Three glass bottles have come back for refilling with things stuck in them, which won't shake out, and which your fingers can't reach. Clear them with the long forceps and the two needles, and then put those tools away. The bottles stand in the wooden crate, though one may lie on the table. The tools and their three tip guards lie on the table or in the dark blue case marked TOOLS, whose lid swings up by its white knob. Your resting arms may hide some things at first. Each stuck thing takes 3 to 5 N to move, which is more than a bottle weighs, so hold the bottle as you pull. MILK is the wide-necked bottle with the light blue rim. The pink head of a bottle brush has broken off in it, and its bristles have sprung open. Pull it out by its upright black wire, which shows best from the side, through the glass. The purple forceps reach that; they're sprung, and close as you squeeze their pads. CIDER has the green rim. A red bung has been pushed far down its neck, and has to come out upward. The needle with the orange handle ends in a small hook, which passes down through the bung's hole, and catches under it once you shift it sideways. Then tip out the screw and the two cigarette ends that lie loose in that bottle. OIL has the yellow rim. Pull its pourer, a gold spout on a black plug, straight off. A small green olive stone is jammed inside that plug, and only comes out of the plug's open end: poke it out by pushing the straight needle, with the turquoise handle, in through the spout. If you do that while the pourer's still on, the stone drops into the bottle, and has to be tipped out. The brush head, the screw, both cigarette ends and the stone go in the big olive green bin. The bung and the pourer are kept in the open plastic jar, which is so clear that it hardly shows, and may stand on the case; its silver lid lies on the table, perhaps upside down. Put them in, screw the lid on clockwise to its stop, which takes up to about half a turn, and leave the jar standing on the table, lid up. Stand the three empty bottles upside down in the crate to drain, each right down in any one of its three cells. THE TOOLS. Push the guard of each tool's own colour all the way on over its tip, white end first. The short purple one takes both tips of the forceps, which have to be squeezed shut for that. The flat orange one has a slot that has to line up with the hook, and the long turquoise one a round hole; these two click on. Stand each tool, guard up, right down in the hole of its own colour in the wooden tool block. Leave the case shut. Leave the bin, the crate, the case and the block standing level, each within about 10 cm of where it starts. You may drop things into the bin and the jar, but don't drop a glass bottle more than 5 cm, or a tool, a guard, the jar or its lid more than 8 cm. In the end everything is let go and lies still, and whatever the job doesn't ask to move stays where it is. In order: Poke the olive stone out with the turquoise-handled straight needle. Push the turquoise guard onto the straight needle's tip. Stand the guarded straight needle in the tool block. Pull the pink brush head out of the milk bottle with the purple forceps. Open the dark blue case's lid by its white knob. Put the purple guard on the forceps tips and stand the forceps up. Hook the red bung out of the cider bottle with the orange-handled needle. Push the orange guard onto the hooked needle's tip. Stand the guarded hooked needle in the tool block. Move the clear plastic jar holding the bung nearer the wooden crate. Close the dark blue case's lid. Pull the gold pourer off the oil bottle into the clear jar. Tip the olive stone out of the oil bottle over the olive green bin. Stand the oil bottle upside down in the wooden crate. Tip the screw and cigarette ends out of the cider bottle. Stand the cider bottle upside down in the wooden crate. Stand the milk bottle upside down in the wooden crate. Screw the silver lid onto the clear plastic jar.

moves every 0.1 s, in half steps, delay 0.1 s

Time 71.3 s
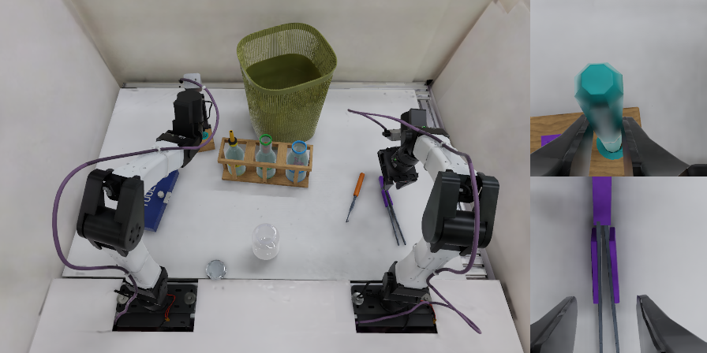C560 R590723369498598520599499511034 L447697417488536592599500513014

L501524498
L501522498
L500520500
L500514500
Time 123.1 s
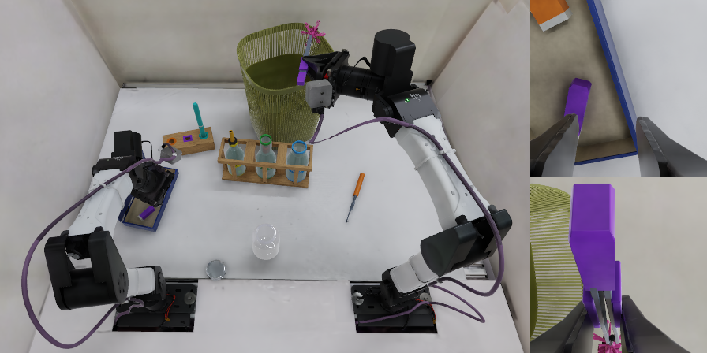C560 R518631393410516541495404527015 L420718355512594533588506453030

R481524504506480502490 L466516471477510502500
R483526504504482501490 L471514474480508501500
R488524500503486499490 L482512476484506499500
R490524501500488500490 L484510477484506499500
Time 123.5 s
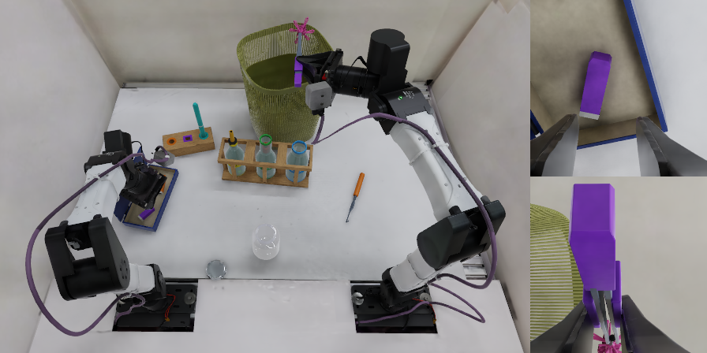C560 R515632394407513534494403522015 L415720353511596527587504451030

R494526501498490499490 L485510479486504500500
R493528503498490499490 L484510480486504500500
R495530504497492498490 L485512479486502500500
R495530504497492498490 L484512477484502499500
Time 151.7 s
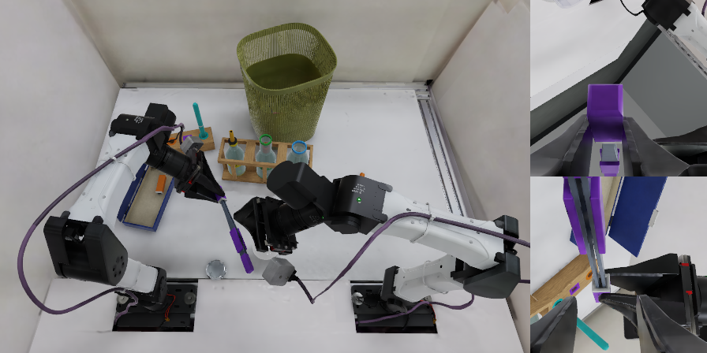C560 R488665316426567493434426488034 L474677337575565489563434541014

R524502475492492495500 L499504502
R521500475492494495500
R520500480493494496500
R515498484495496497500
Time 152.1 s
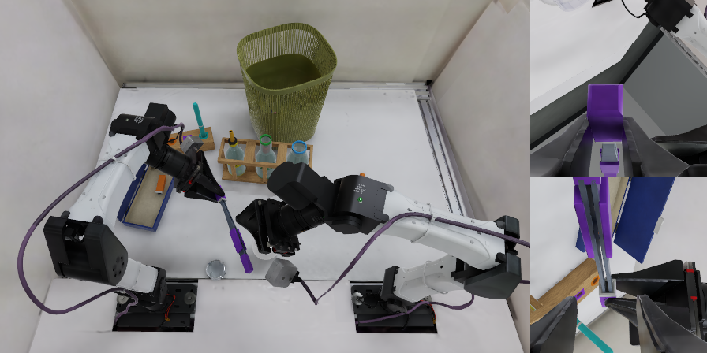C560 R490666314428569489432427488034 L474678338574566489564435541014

R509496489
R503498495
hold
hold
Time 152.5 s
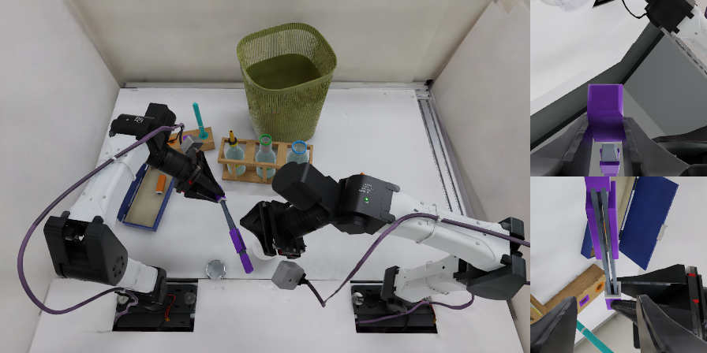C560 R491665313429569488432427489034 L473678337574566489564435541014

R496500502
R496502502
R496500502
R496502502
R496502502
R496502502
R496502502
R498502503
R498502503
R496502502
R496502502
R496502502
R498502503
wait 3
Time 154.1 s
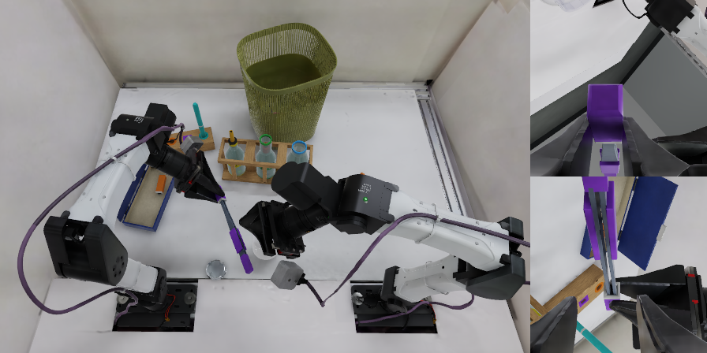C560 R491665313428569488432427489034 L473678337574566489564435541014

R508506510494512498500 L496500507506498506490
R516512520488524497500 L490502512511496509490
R528520530479540496500 L481502521519494515490
R539528539473550494500 L475498527527492517490
R553534547468560494500 L469492533536490518490
R558532550466566497500 L467486536540488519490
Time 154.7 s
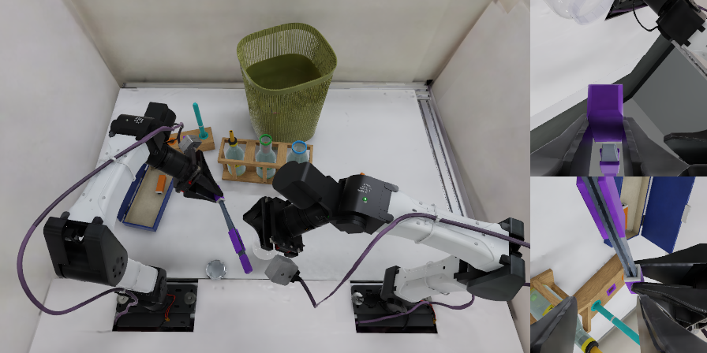C560 R495669319429570496430429512034 L471680339569572495569437536014

R563532550463572498500 L464482541544488521490
R564536551462574499500 L460482548545486522490
R566538552461578498500 L458480554547484526490
R568544554461580498500 L455476559550484525490
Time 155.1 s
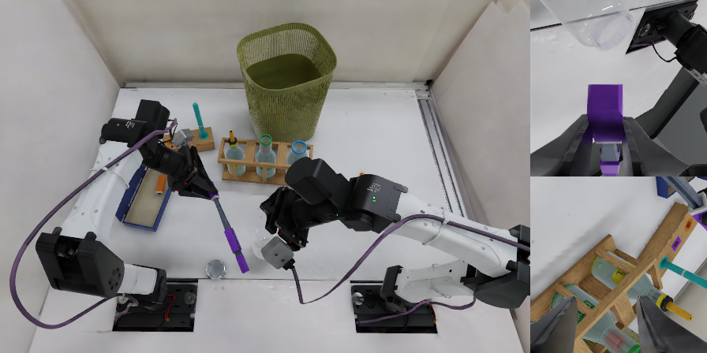C560 R502673325430571507437434541034 L467680342562578507573439530014

R568544554461580501500 L454472560552484527490
R571546553461582501500 L452468562555484526490
R571546553463582502500 L451466564554484528490
R572544551463584505500 L450464565556484527490
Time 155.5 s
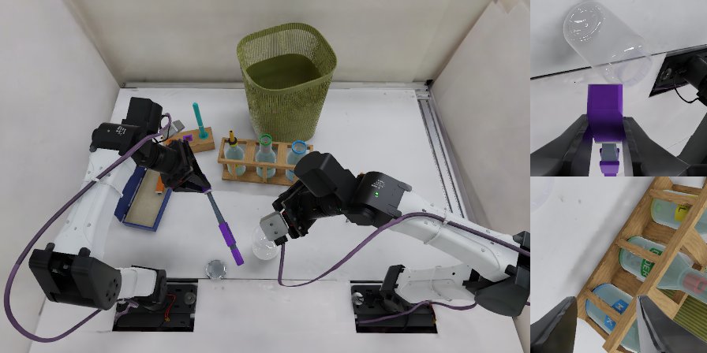C560 R511679334436574520458444572034 L463680347552582524579443523014

R573548550463584505500 L450464565555484529490
R573548550465584506500 L449464567557484530490
R571548549465584506500 L449464567556486532490
R569548547468584505500 L448468566554486530490
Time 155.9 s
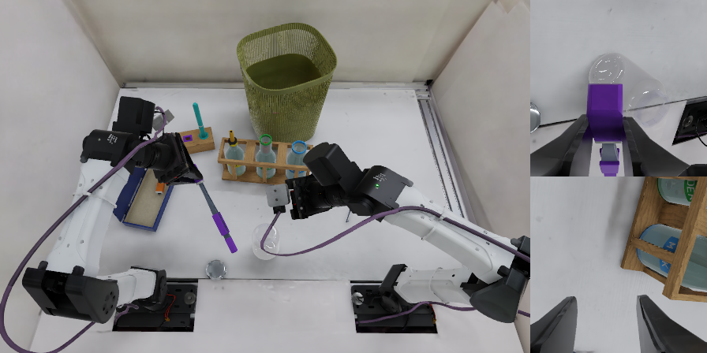C560 R521685342446578532492457590034 L457677353541580543584448517014

R569554547466586504500 L446470565551486531490
R570560546466586504500 L447472563550484533490
R570562546466586504500 L447468563552484534490
R572562544468586505500 L449464564553484532490
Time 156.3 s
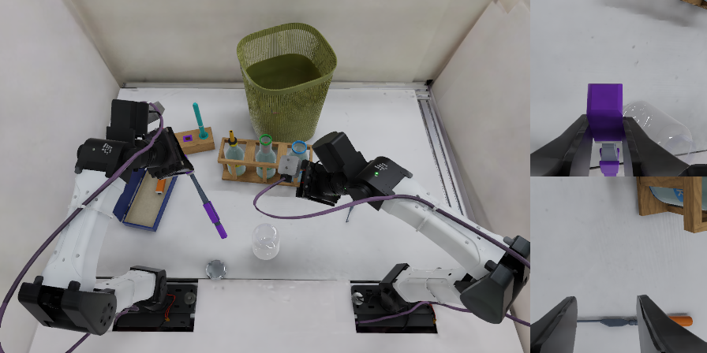C560 R531692350459582540530471591034 L451676358528576558589457514014

R570560543470586506500 L449458564553484532490
R569560540471586505500 L448454566553484532490
R570562539471584505500 L450452565551484531490
R569560537472584506500 L451452561551486531490
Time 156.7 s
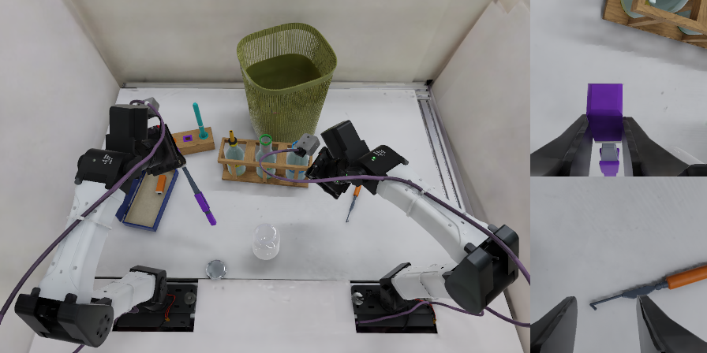C560 R541699358474587541565484575034 L446675363516569571594467512014

R569556537475584505500 L453452558549486532490
R569552537477582506500 L454450556549484532490
R566548538478582505500 L454446556547484531490
R565544540480582506500 L452446555548484529490
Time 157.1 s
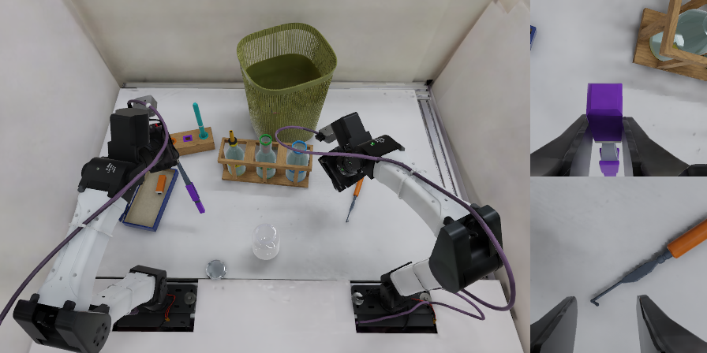C560 R551709364488592536589494545034 L441675367505560580597477511014

R561538542484582506500 L451442554548482529490
R560536539485582505500 L452440552548480529490
R560534536485580505500 L452434552548480529490
R558534535485578505500 L455432552548480529490
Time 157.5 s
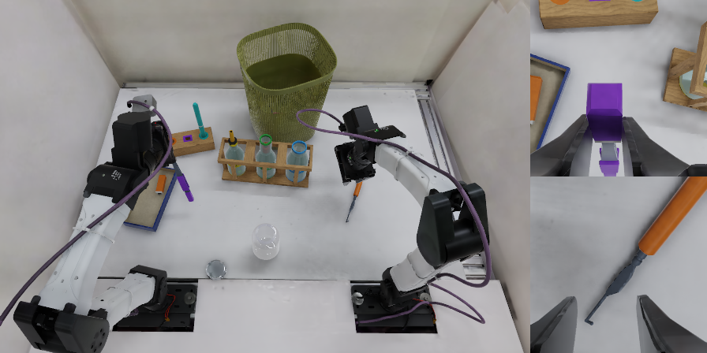C560 R560716371498595530600499509034 L437674372495550587598488512014

R555532529485574505500 L455432547546480525490
R552530522486570503500 L456430543544480524490
R545524515487560501500 L460430536542482520490
R539520509487554501500 L463430531538482518490
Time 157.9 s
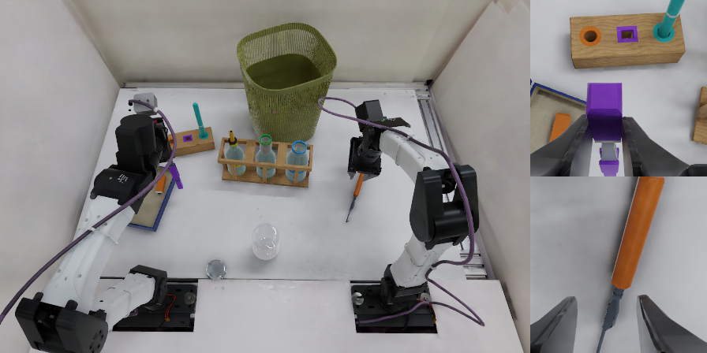C560 R568722378504597524597502476034 L433672377486539591599497516014

R527510499491536499500 L470436524533486512490
R518504490492524497500 L476440518528488509490
R510498485492512497500 L481446514524490506490
R508498484493508496500 L483452511521490504490
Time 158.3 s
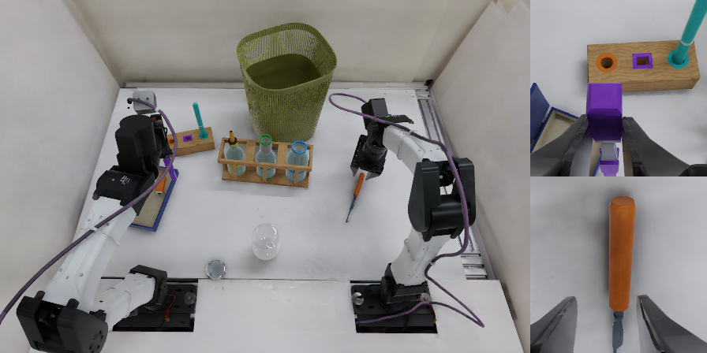C560 R570723380505597523593504463034 L431670379483533593598501518014

R508498484493506496500 L485456509519490503490
R510498485493506496500 L485456509518490502490
R509498487493504496500 L487460508518492502490
R507498490495502497500 L491466506514494500490
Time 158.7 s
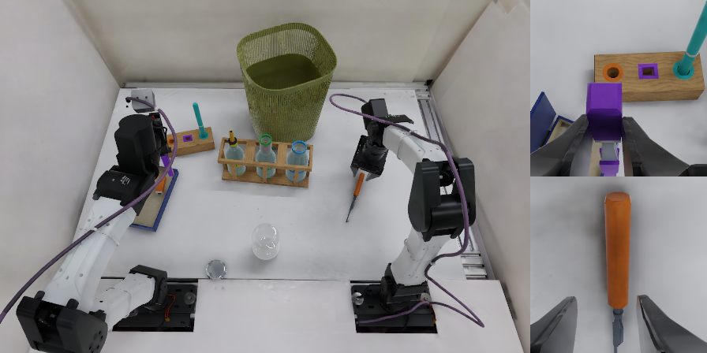C560 R570723378507598521592502461034 L430668379479529593598502521014

R504498493 L495476504510498499490
R503500495 L499486502
L502496501
hold
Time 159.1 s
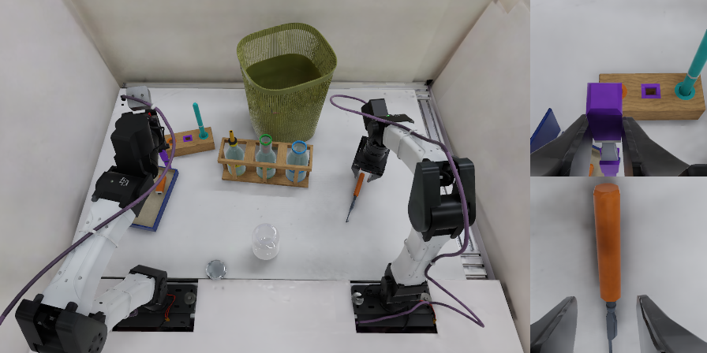C560 R571723377508598519592500461034 L429664380478524595597501522014

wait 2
L502496523499500497490
L505490544
L510488573
L515482591501500496490
L509480570506500494490
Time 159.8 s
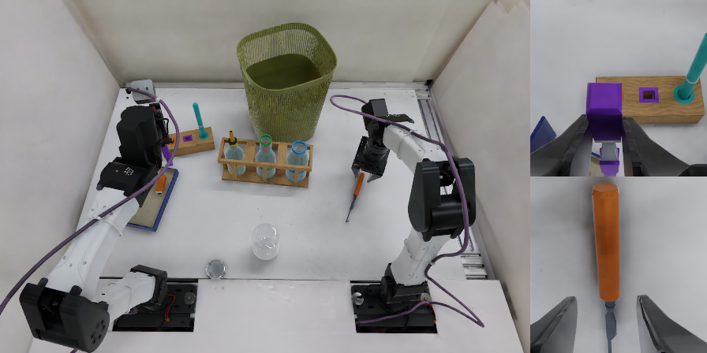C560 R571723377508598519592500461034 L430666387478527594597502523014

L510478573506500494490
L510480576506500494490
L510478573506500494490
L510488580504500493490
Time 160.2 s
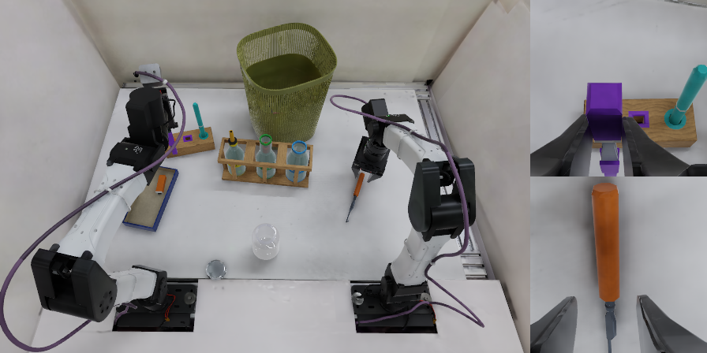C560 R571723377508598519592500461034 L432665399478527594597502523014

L509494578504500493490
L507488566504500493490
L509494563507500493490
L507498552507500493490
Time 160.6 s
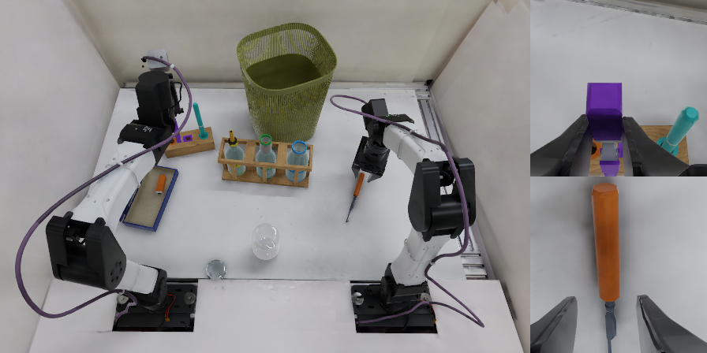C560 R571723377508598519592500461034 L434667408478529593597502523014

L504496548507500493490
L502504537507500493490
L501508524507500493490
L500510514507500493490
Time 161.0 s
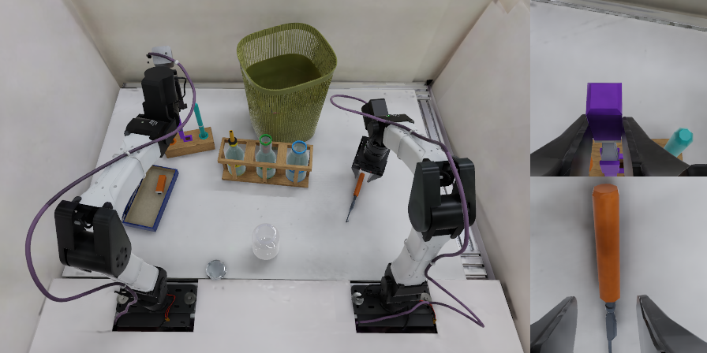C560 R571723378508598519592500461034 L434668413478527594597501523014

L499516509504500493490
L498530506
L498538503
L498540503
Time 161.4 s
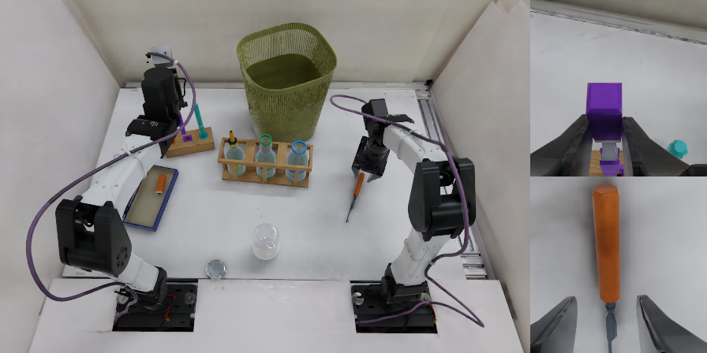C560 R571723378508598519592500461034 L435668413478525594597500523014

L498536503
L498534503
L498526506
L497524505
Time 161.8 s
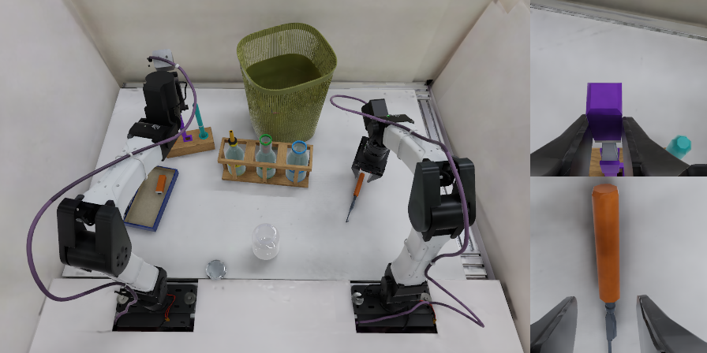C560 R571723378508598519592500461034 L435671413478525594597500523014

L498524503
L498526503496500495490
L498526503496500495490
L498526503496500495490
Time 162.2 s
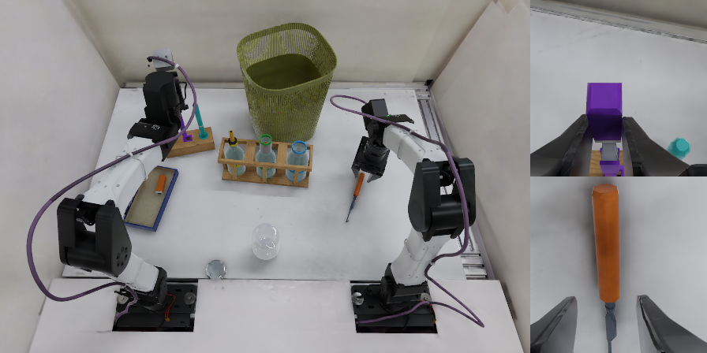C560 R571723377508598519592500461034 L435670414478524595597499523014

L498524503
L499518502
L502508501
hold
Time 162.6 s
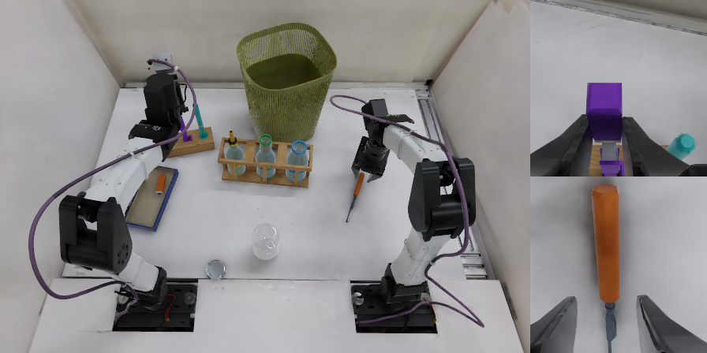C560 R571723377508598519592500461034 L434674414478527594597498523014

L500496500
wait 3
L500500500
L500502500
L500508500
L500512500
L498518499
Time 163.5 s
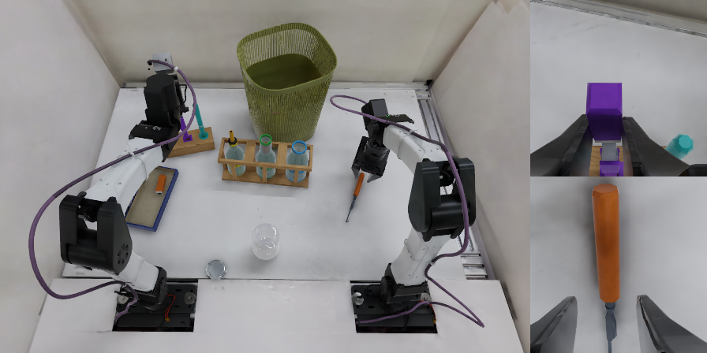C560 R571723377508598519592500461034 L434674414479526594597498523014

L500516500
L499514502
L499512502
L499510502
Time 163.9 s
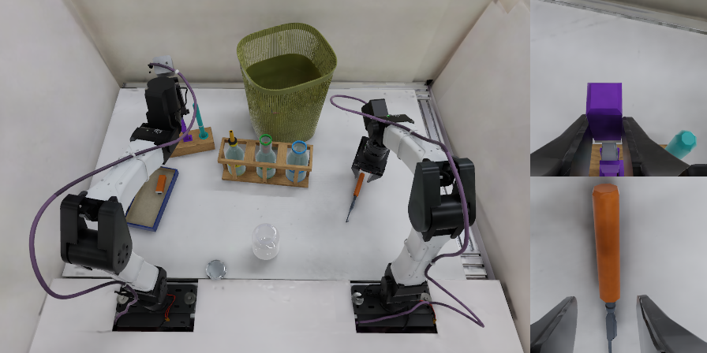C560 R571723378508598519592501461034 L434676414479526594597497523014

L499508502
L500508500
L500508500
L498508499
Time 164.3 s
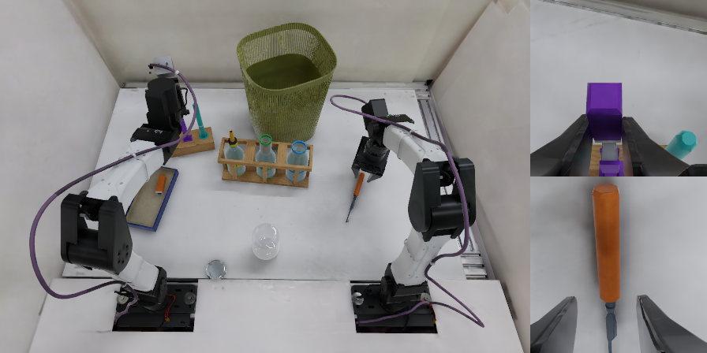C560 R571723378508598519592501461034 L434676414479526594597497523014

L498506499
L500504500
L500504500
L498504499
hold
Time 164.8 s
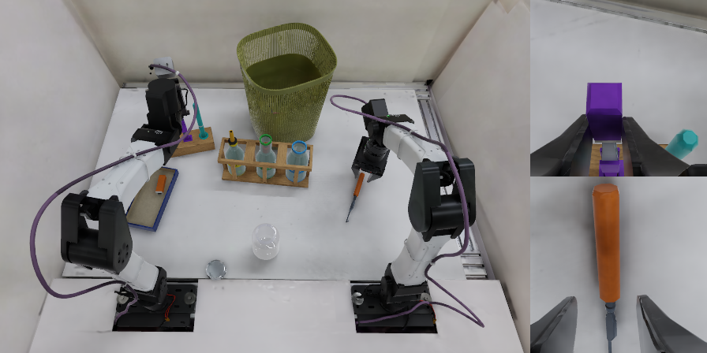C560 R571723378508598519592501461034 L434677414479526594597498523014

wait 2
L500508500
L500514500
L501522498
L501526498
L502524501
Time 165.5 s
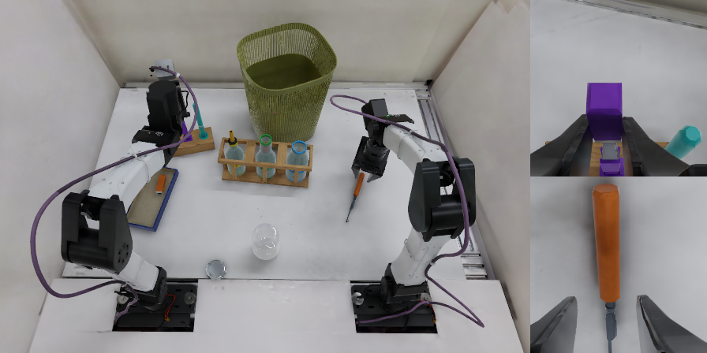C560 R571723378508598519592501461034 L434680414479526594597498523014

L503520502
L503512502
L503512502
L503512502
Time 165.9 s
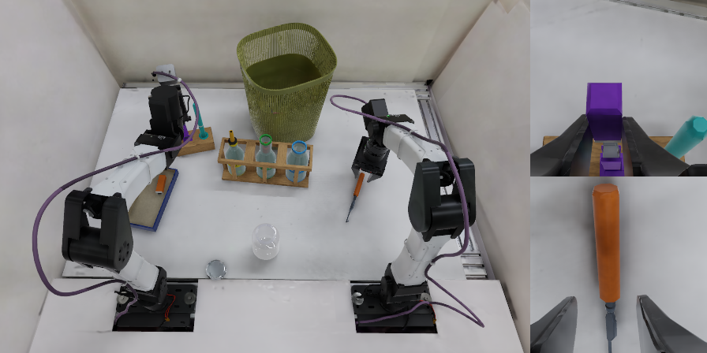C560 R571723378508598519592501461034 L434683414479527594597498523014

L503512502
L503508502
L504508501
L503508499
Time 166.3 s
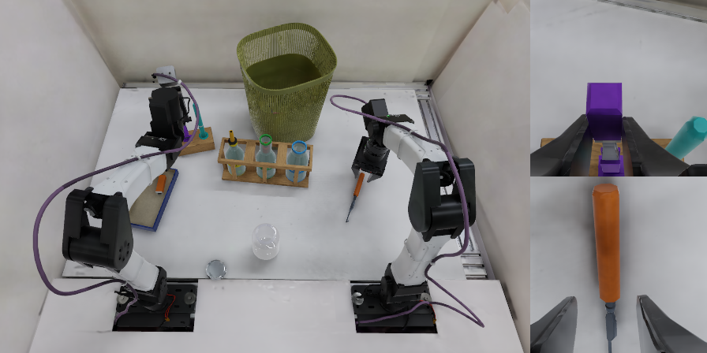C560 R571723378508598519592501461034 L434683414479525594597497523014

L503508499
L503508499
L503508499
L503508499
L503508499
